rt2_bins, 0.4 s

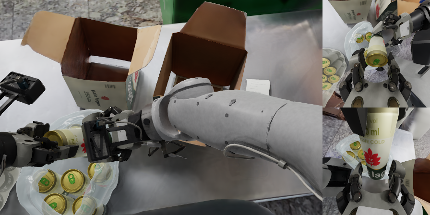R 367 131 255, 0 87 -50, 97 12 20, 77. L 348 179 327, 23 -48 -85, -47 -82 33, 61. Camera 180 7 912, 35 -4 -94, -12 -99 0

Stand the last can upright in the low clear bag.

0 128 118 141 128 128 128 89 133 142 124 170 150 137 186
